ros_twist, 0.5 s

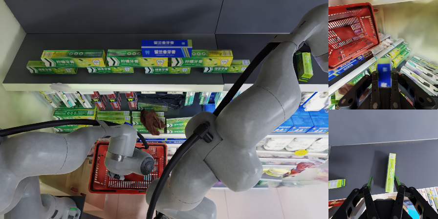R 500 -766 598, 59 -9 -80, -8 -100 5, 70. L 277 28 152, 45 56 -70, 7 76 65, 35. Camera -105 -222 1175, 51 0 -86, 0 -100 0

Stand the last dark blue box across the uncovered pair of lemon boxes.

right_twist: {linear: {x: 0.000, y: -0.033, z: -0.008}, angular: {x: -0.01, y: -0.02, z: -0.10}}
right_gripper: {position: 0.070}
left_twist: {linear: {x: 0.005, y: -0.044, z: 0.267}, angular: {x: -0.62, y: -0.20, z: 1.07}}
left_gripper: {position: 0.000}
